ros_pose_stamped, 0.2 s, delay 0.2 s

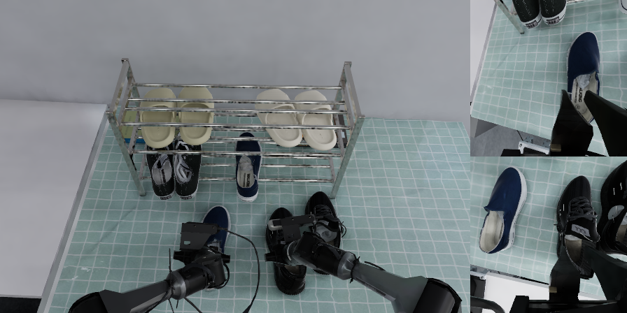R 241 -33 121, 32 11 -94, 21 -98 -4, 35. L 237 204 129, 52 23 -82, 6 -97 -23, 34. Camera -191 85 1126, 60 3 -80, 4 -100 0
right_pose: {position: {x: 0.2411, y: -0.0327, z: 0.1214}, orientation: {x: -0.980, y: -0.101, z: -0.166, w: 0.039}}
right_gripper: {position: 0.0354}
left_pose: {position: {x: 0.2368, y: 0.2042, z: 0.1291}, orientation: {x: -0.954, y: 0.003, z: -0.275, w: 0.121}}
left_gripper: {position: 0.0342}

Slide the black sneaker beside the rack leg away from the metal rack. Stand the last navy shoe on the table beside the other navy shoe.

right_pose: {position: {x: 0.2499, y: -0.0767, z: 0.1444}, orientation: {x: -0.983, y: -0.037, z: -0.179, w: 0.007}}
right_gripper: {position: 0.0359}
left_pose: {position: {x: 0.2986, y: 0.1761, z: 0.1582}, orientation: {x: -0.950, y: -0.017, z: -0.304, w: 0.064}}
left_gripper: {position: 0.0343}
